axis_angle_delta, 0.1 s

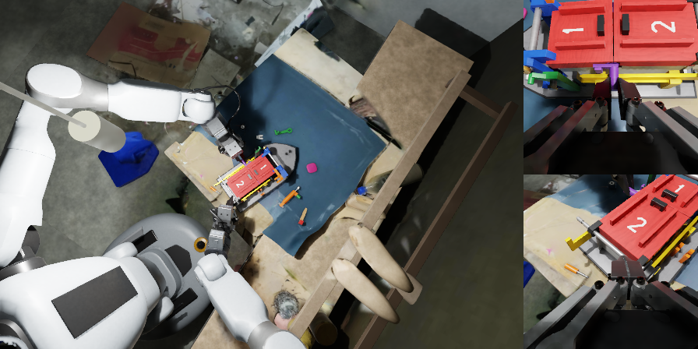R 403 63 66, 56 54 -63, 70 -71 0, 0. L 518 155 63, 6 -61 -79, -100 1 -7, 10. Camera 463 -40 1087, 8 11 -99, 81 -59 0

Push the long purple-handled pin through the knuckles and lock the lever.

right position: 0.0 0.0 0.0; rotation: 0.32 -0.89 0.32 0.1
left position: 0.1 0.0 0.1; rotation: -0.02 1.00 0.00 5.0; gripper: 0.0
